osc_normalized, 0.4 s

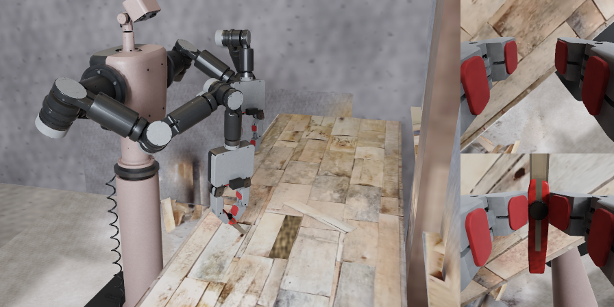R 411 -146 59, -8 12 -99, -62 -78 -5, 18. L 350 229 163, 5 -9 -99, -64 -76 4, 50. Camera 939 -1620 855, -32 88 -34, 94 34 0

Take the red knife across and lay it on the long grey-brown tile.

[-0.102, 0.214, -0.010, 0.072, 0.088, -0.441, 0.66, -0.005, -0.493, -0.074, -0.030, -0.041, -0.464, 0.05]
